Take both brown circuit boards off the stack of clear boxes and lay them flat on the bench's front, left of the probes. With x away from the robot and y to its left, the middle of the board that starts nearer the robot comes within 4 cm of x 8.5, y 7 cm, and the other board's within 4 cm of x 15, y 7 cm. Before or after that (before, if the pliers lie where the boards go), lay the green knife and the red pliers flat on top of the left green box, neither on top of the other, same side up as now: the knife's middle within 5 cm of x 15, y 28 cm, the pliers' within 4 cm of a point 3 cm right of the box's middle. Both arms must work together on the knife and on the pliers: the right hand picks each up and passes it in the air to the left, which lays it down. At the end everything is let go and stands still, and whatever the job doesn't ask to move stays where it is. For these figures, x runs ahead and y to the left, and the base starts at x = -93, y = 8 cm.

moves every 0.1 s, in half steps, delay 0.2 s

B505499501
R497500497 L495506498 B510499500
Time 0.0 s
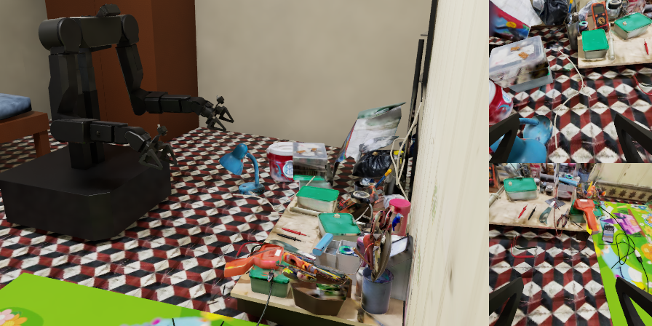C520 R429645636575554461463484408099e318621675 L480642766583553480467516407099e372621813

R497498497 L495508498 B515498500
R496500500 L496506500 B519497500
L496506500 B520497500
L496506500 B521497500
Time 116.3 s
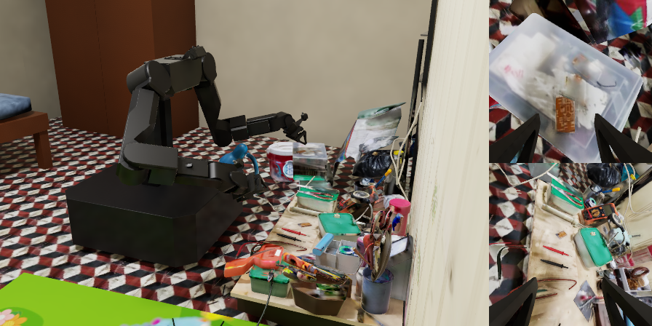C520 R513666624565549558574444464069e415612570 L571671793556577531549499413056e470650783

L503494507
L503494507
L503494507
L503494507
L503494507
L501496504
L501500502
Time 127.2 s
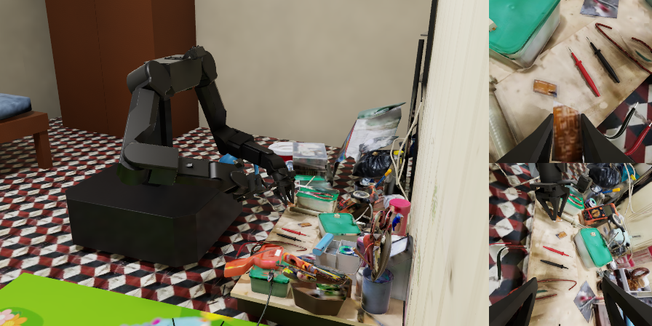C520 R513666624565549558574444464069e416612570 L545700668532574441413498451028e483653758

L508546514
L513536517506500498490
L513534518506500498490
L512528515
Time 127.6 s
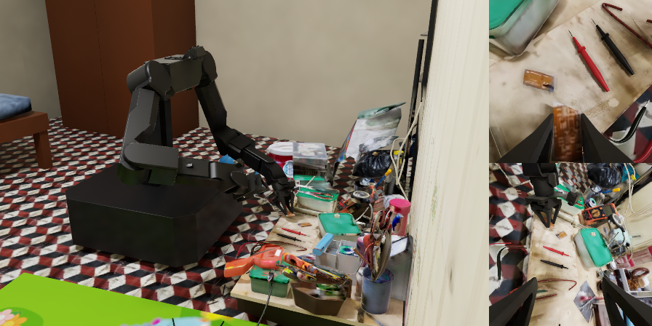C520 R513666624565549558574444464069e416612570 L544710668532575442413498450028e484653756

L510524515
L511516513
L512514515
L514514514
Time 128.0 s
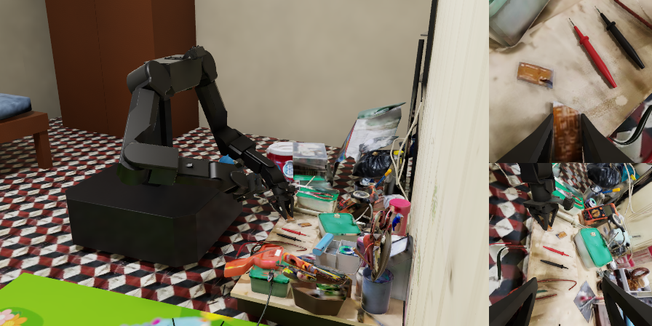C520 R513666624565549558574444464069e416612570 L544715668531576442413498450028e485653755

L512518515
L512518515
L512510515
L512504515
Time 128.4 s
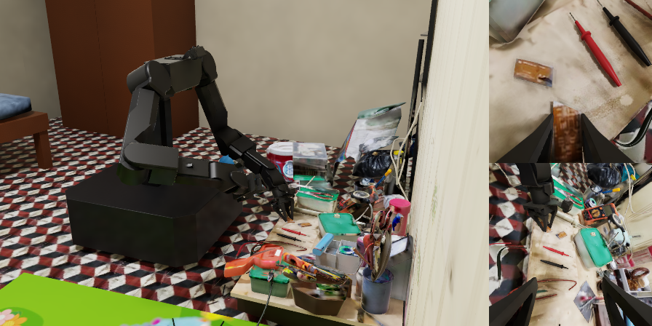C520 R513666624565549558574444464069e416612570 L545718668531575442413498450028e486653754

L512502515
L512502515
L512502515
L511502513
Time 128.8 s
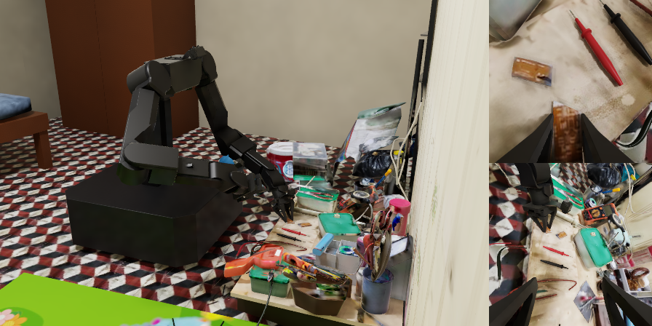C520 R513666624565549558574444464069e416612570 L545718668531576443413498450028e486653753

L509502512
L507504512
L506504510
L506504510
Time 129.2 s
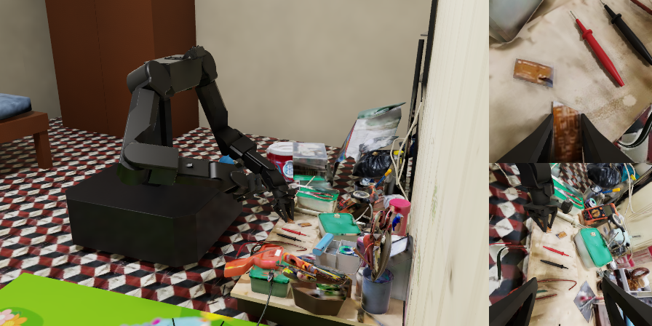C520 R513666624565549558574444464069e416612570 L545718668532576443413499450028e486653753

L506504510
L506502510
L506502510
L506502510
L506502510
L506502510
L505502509
L505502507
L501502504
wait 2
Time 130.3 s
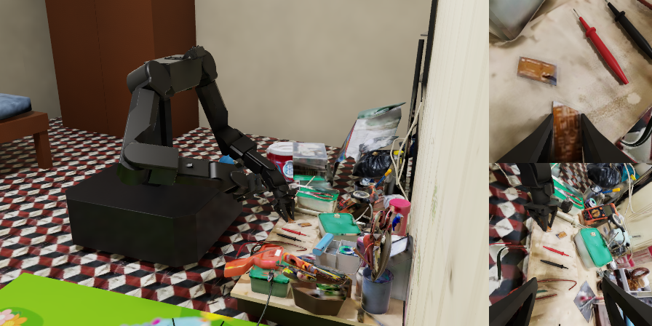C520 R513666624565549558574444464069e416612570 L546718669532576443413500450028e486653754

L501502502502500499515
L501502502502500499515
L498502501500500500514
hold
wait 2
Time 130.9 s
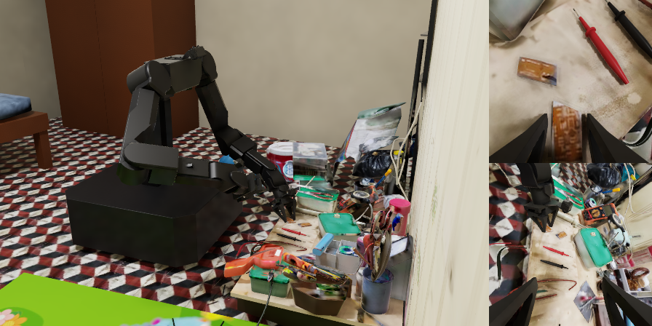C520 R513666624565549558574444464069e416612570 L546718669532576443413500451040e486653754

hold
L497490503
L498480505
L498446507
L491422505
L490392506492500497500
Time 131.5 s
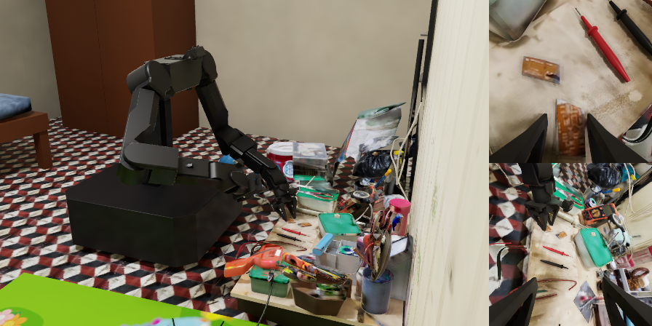C520 R513666624565549558574444464069e416612570 L546716671532578445413501451041e486653755

L491374505492500497500
L494376502492500495500
L496390500491502493500
L493424498492502497500
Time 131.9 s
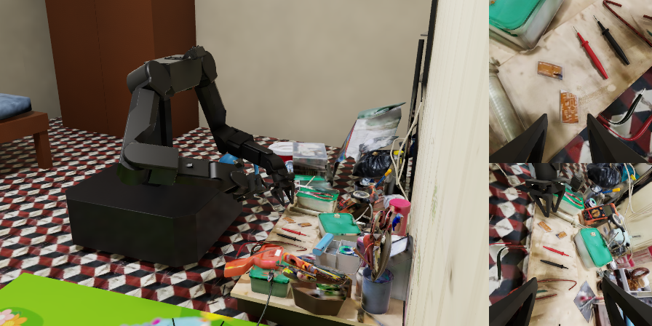C520 R513666624565549558574444464069e416612570 L544699674531579446413500451041e482653762

L494450502495500498500
L494476500
L493486498
L493494498
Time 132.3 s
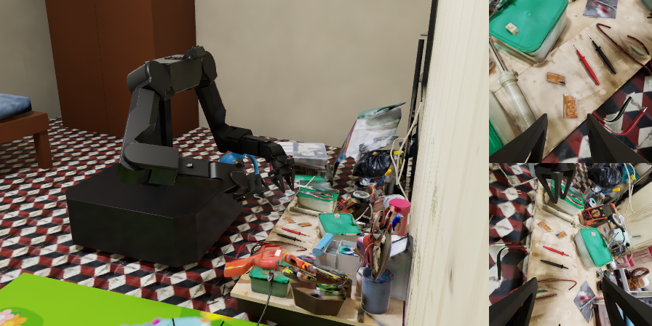C520 R513666624565549558574444464069e416612570 L544687675532577445413501451041e482653765

L494494500
L496494500
L495492498
L496492500
L496492500
L495492498
L495494498
L495494498
L495494498
L496494500
L496494500
L497494499
L497494499
L497494499
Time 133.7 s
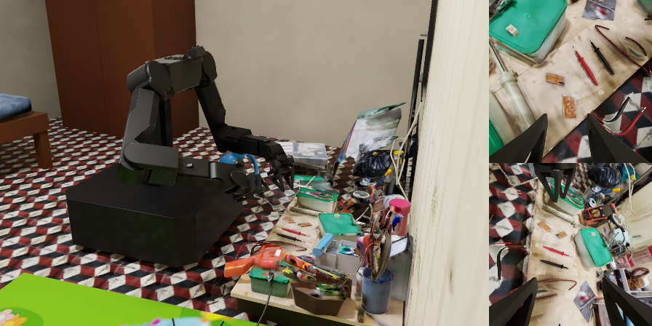C520 R513666624565549558574444464069e416612570 L543686675532577444413501451041e481653765

L497494499
L497496499
hold
hold
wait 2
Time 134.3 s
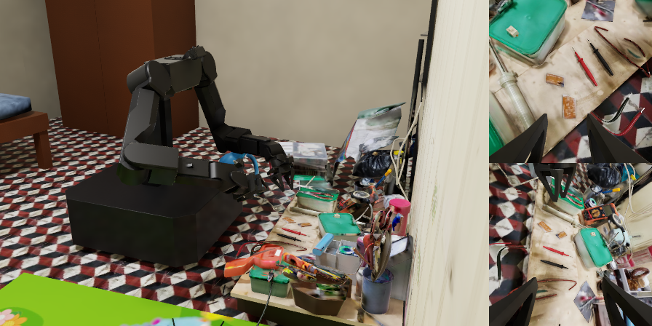C520 R513666624565549558574444464069e416612570 L543686675532576444413501451041e481653765

done
